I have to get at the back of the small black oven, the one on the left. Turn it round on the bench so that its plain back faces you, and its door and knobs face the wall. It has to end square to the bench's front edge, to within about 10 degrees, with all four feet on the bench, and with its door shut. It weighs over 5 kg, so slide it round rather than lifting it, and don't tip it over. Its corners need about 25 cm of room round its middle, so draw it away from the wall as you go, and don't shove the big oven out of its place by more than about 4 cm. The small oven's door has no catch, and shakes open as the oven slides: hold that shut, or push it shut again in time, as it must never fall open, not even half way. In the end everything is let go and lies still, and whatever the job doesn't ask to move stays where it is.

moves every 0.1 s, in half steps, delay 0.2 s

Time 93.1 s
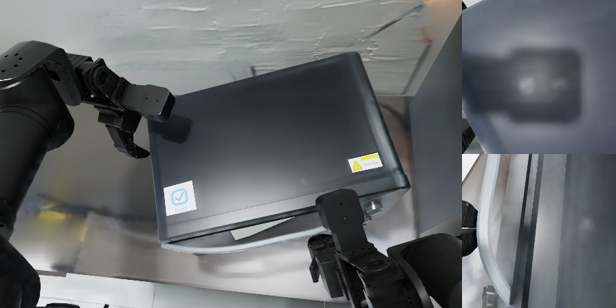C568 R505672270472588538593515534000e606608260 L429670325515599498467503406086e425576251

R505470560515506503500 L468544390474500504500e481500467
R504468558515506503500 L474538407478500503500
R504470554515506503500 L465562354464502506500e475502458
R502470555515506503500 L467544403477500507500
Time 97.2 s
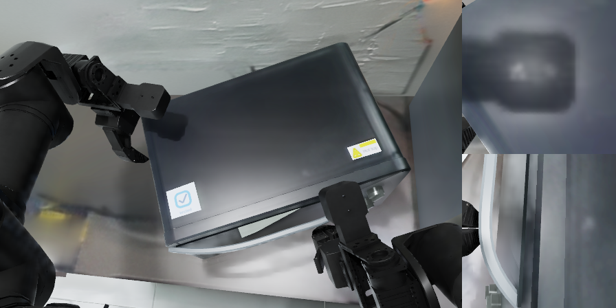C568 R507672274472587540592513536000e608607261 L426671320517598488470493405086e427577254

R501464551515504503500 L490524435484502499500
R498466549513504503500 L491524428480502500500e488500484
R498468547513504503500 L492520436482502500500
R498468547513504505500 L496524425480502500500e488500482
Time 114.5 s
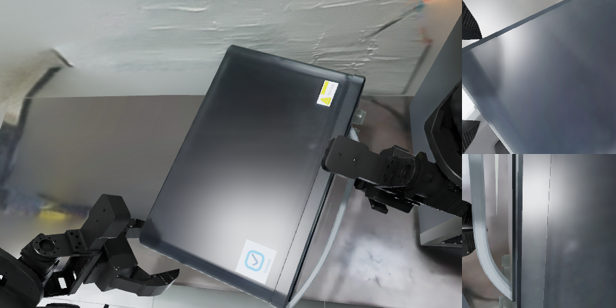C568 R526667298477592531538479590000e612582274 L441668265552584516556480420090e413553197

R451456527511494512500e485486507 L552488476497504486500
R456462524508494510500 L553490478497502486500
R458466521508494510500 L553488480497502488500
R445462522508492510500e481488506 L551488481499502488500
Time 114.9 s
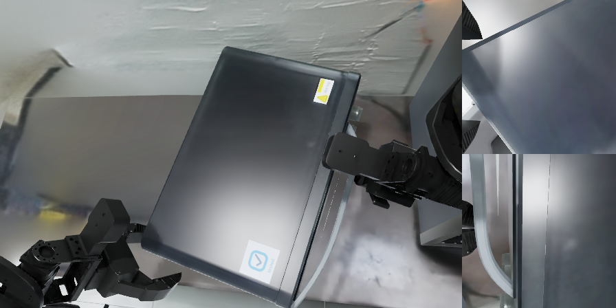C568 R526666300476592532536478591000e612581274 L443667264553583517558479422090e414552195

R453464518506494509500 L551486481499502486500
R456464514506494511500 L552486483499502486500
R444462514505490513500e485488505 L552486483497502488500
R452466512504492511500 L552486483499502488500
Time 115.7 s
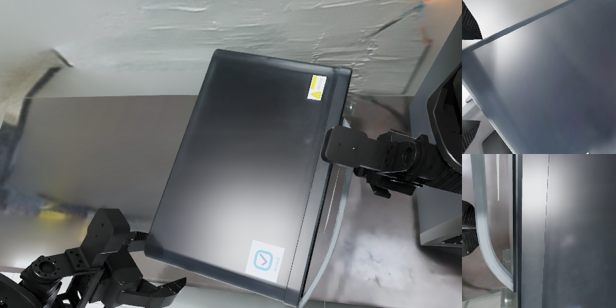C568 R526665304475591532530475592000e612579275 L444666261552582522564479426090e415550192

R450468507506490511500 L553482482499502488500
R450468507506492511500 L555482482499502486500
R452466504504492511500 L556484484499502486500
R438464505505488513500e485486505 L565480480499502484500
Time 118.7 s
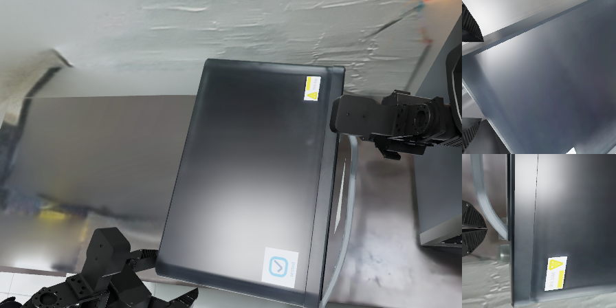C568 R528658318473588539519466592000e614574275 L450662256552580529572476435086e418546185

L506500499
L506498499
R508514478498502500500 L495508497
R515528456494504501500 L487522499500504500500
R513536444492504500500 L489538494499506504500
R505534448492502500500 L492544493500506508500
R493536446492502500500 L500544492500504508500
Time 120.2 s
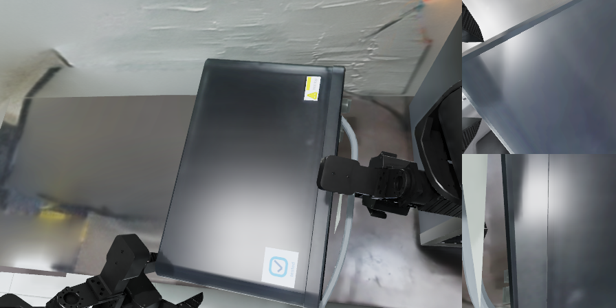C568 R524673297475592529523476594000e610587272 L449673255549583526569480431086e415551190

R444462504505498515500 L589478495500512480500
R444460506507496515500 L585474494502510479500
R446458507505494515500 L583472494502508479490
R444456508505492515500 L583472496502506481492
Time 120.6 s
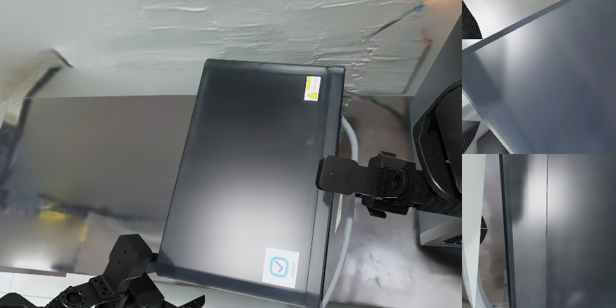C568 R524673297476592530522476594000e610587272 L450673254550583525569479431091e415551190

R443454510507492515500 L583474496504504481492
R443456510507492515500 L604470496504504479494
R441456511508492517500 L593474494502506479500
R441458513510492516500e492498502 L636464493504506472500
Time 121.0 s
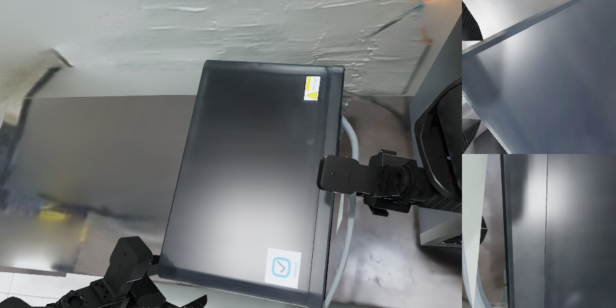C568 R524672297475593528518476595000e610586273 L449673254549583527572480433086e415550190

R441458511508492517500 L621464490502506473500e502506489
R441458509506492517500 L627464489504506472500e502508489
R442456508508492517500 L601468493504504479500
R444456508508494517500 L670456490505510464507
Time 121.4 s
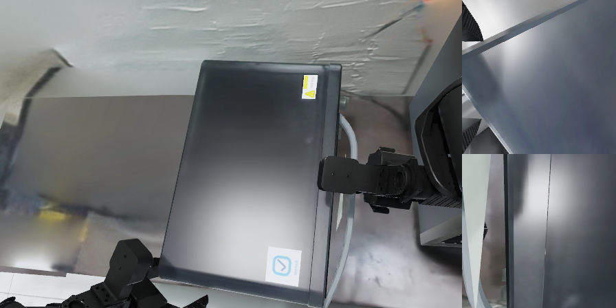C568 R524672298474592528515475596000e610585273 L444674254545585528575482436086e415550189

R444456506506492517500 L602468488503506477500
R428448505506492519500e489494504 L661452488505510464500e502506491
R440458507508492517500 L597466485501508477500
R440458505506494517500 L657454487503512467500
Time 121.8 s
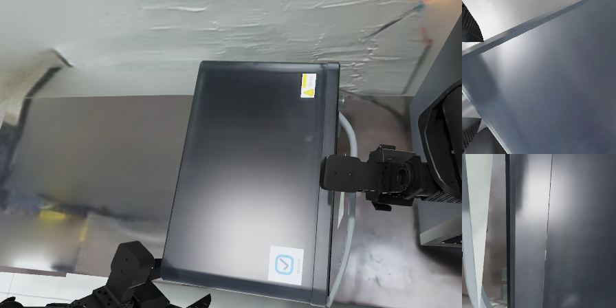C568 R524671299474592529513474596000e611584273 L446674254544584531576483438086e416550188

R439456503506494517500 L597470487501506477500
R423448504509492521500e487492505 L655456487503510467500
R500500500500500500500 L500500500500500500500
R500500500500500500500 L500500500500500500500
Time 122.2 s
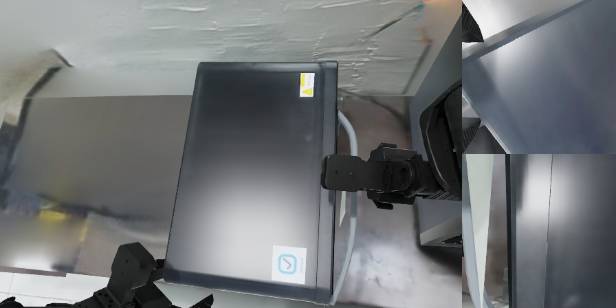C568 R526672300475592529512474596000e611585273 L448673254546583532577482438085e416549188

R466480495504498509500 L480504500
R482486494503498505500 L476506501
R493494495 L492502500
R494494499 L494502499
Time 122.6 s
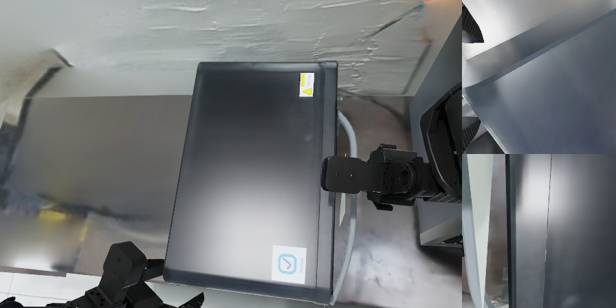C568 R524671299473592530512473595000e612585273 L448673254546583532576482438084e416549188

R494496501 L494502499
R507496505500502502500 L501500496
R520498506 L512502491498502498500
R512502518498506498500 L523504491
R498504527497508497500 L526506488497504497500
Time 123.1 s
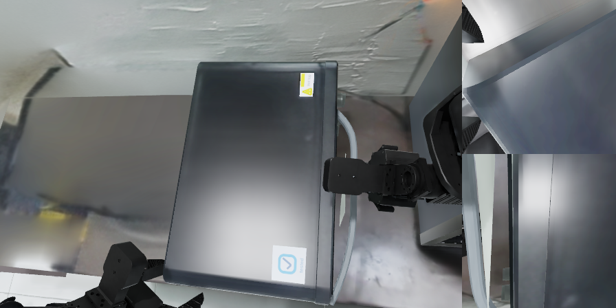C568 R526671299473592529514473595000e612585273 L449673253546583532576481438084e416549188

R480494521500504502500 L533500491499506494500
R473488508501500506500 L538498496498506492500
R469484500501498506500 L545498499500506492500
R461478498504496507500 L554492496500508490500
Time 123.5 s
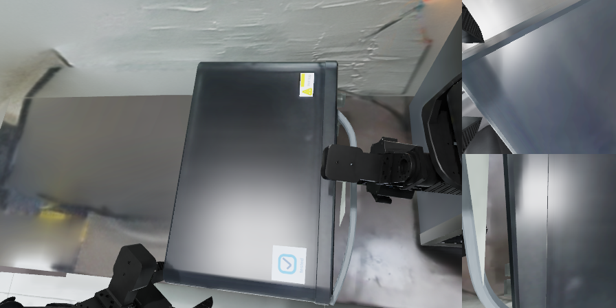C568 R525671302474592529516474595000e611585273 L452674252548582530575480437085e416550189

R452472496504496511500 L562482495499510486500
R442466496503494516500 L572478495500510482500
R444466498503492514500 L574478494500508482500
R444464498505492513500 L574476490500506482500
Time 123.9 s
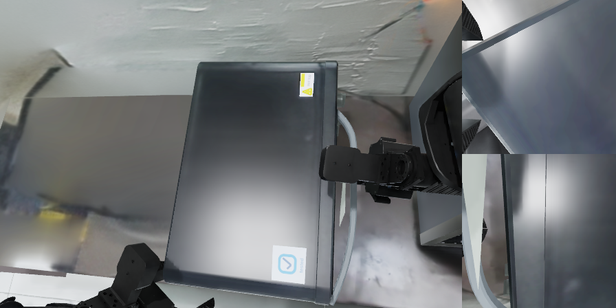C568 R525671302474592529515474595000e610585273 L453674252548583529575480437088e415550189

R445464500505492515500 L574476490502504483500
R443464500505490515500 L588470489502504479500
R443464500505490515500 L579472487502504481500
R427456501506486519500e491494504 L571476495504504483500
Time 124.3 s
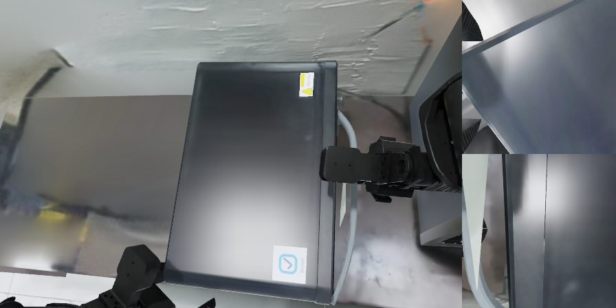C568 R526671302475592529513473595000e611584273 L455674251548582530576478438088e416550188

R434458500506488517500 L563476499505502485500
R434458500506490517500 L565474498505502485500
R436458499506490517500 L567474498505502485500
R438458499506488517500 L584468498508500482500
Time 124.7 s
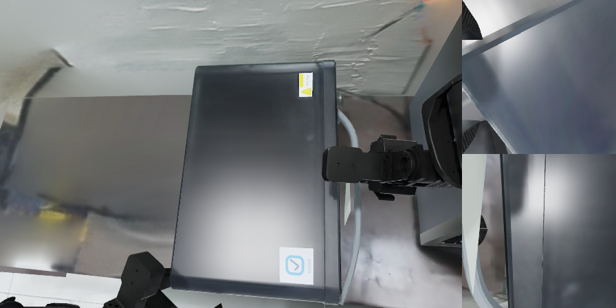C568 R525671303474592529509473596000e611583273 L456674250548582532577478440088e416549187

R438458499506488517500 L575472496507502484500
R438460499506488517500 L584470502506504482500
R438462499506488517500 L592466501508504480500
R438462499505490515500 L580470499506502482500
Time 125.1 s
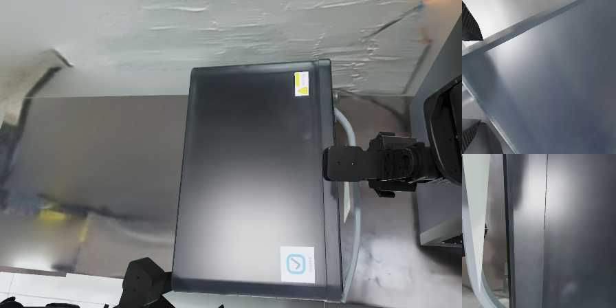C568 R525670304472592528506472596000e612582274 L456674249545582536580481444087e417549185

R422454500508486519500e488496503 L609458501509504476500e505504487
R435462502508486517500 L601462495508504478500e503504487
R438462495506488517500 L604462498509502478500e504504491
R439460493506488517500 L604458498509502478500e505502487
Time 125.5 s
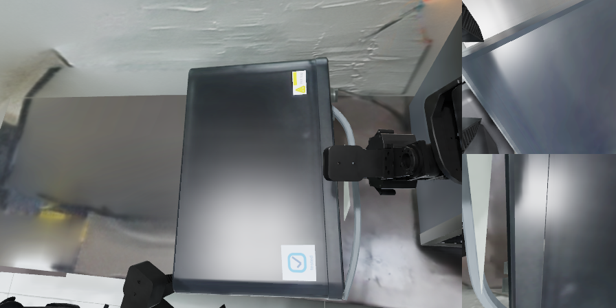C568 R524670305471591529503470595000e612581274 L457673249544581538581481445085e417549184

R441462492503488516500 L584462492506500482500
R441464492503490516500 L645448497510504471500e505504487
R441464492503490516500 L586472492504502481500
R441464490503488516500 L628460495509504474500e502510491
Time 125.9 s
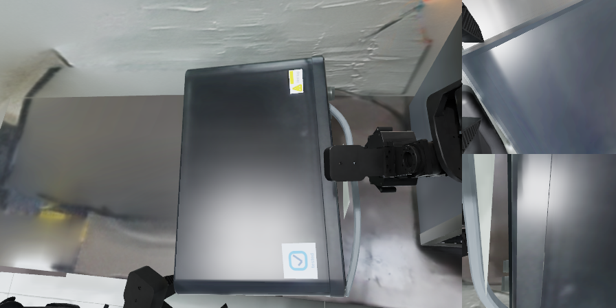C568 R524669306470591530500469595000e612580274 L454673249541581541584484448085e418548183

R439462491503486516500 L600466491506502478500e505506487
R441462490503488516500 L637460491506504472500e504510489
R439462491505488515500e496504499 L601464493506502478500e504504489
R442464488503490516500e498508498 L641460490506502472500e504510489
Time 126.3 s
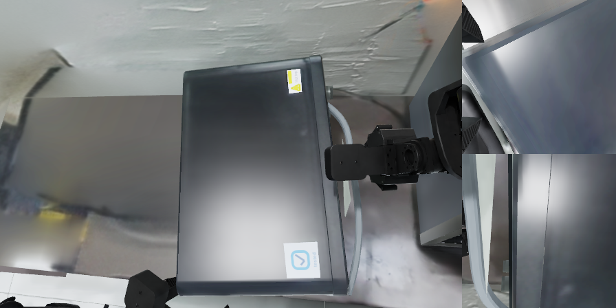C568 R524669307469591529497469595000e613579274 L456672249541580543585484449084e418548182

R442462486503490516500 L603464492506502478500e504504489
R442462486503490516500 L641460492506502472500e504510489
R440462488503488516500 L603464492506500478500e504504489
R442464488501490516500 L643458492506502472500e504510489
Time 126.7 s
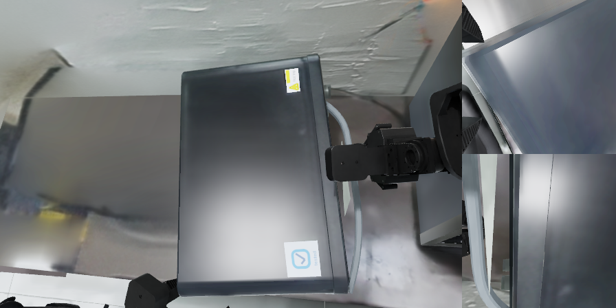C568 R524668307469590530496467594000e614580274 L457672248540580545585485450084e419548181

R431460484502488518500e492500502 L585474494504502483500
R433460484503486516500 L559476506508504488500
R433456484504484518500 L560476505507502486500
R433456484504484518500 L562474505505502487500
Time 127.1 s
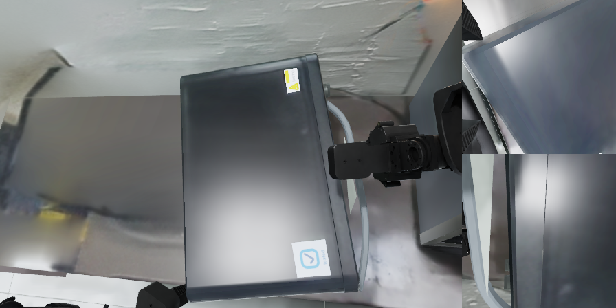C568 R525668308469590529494467594000e614579274 L464671246541578548587483454089e419548179

R433458486504484518500 L562472505505502487500
R432460486504484518500 L564472505507502486500
R415452484507480521500e490496502 L571466507509502486500
R430458487506484517500 L566470500507502486500
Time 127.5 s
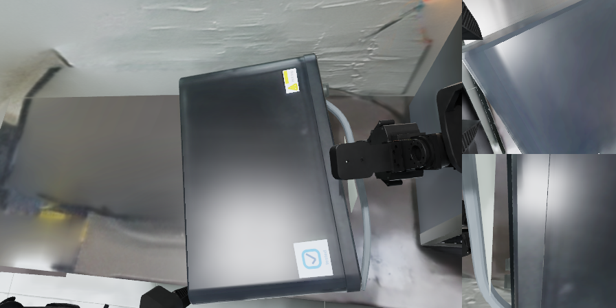C568 R525668308468590529492467594000e615579274 L465671246539577551589484456088e420549178

R409448485509480523500e490498502 L559472506508502488500
R424454488506482519500 L562470511510500488500
R403444486509478525500e490496502 L554472505508500488500
R420450489509482521500 L549474508508500490500
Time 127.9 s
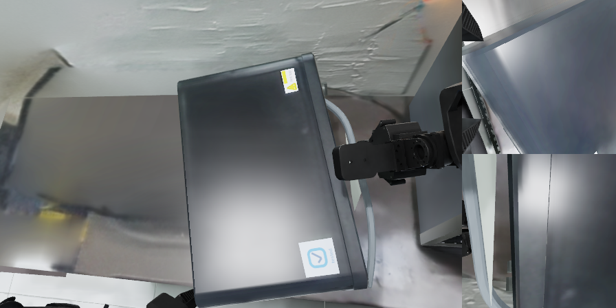C568 R526668309467590528488467594000e616578274 L468670245538576553590484459087e420549177

R423452484504482520500 L551474509508500490500
R406444483507478523500e490496502 L547474510508500490500
R421452486507482521500 L547472510508500490500
R426454481504484520500 L545470509508500490500
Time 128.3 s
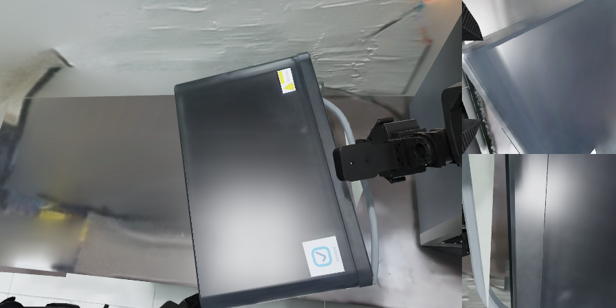C568 R525668310465589529485464592000e616577274 L470669244536575556591485462088e421550176

R428452481504482518500 L547470510508500490500
R415446475505478522500e493494504 L545474511509500492500
R426454479504482518500 L544474513509500492500
R403444476507476523500e490498502 L541474512509500492500
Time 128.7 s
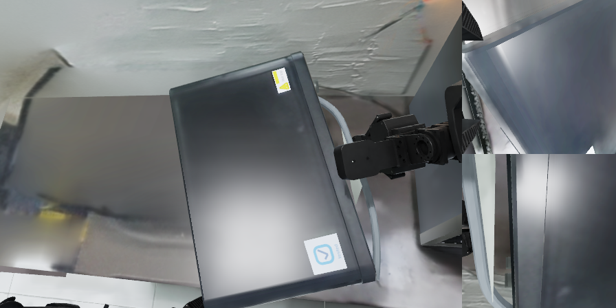C568 R525667311465589528483464592000e617577274 L472668243534574558593485465088e421550175

R422454480506480519500 L541474512509500492500
R407446475507476523500e492500502 L541474512509498492500
R422452480506480519500 L541474512509498492500
R408446473505478523500e492500502 L542476514509500492500
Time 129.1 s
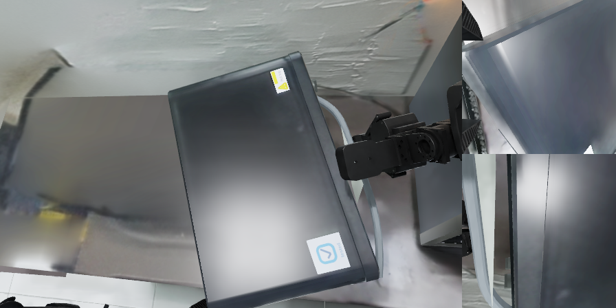C568 R524667312463588529480463591000e618577274 L473668243531573561594487468088e422551174

R424452480504480520500 L542476514509500492500
R427454477502482518500 L541474512509500492500
R427452477504482518500 L541472510509500492500
R431456474504482518500 L541472512509500492500
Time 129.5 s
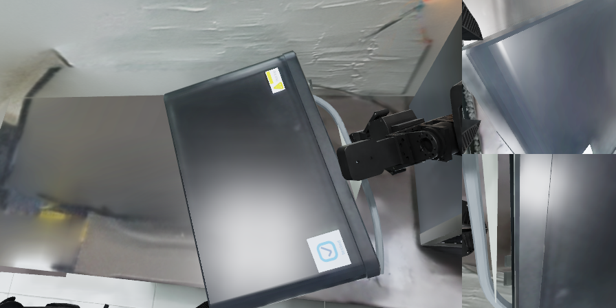C568 R523666313461588528477461589000e618577274 L474668243528572563595489471089e422553172

R418452469504478520500e492500502 L540474514509500492500
R429458472504480518500 L540476514509500492500
R430458470502480518500 L540474514506498490500
R432460470501480516500 L541474512506500490500
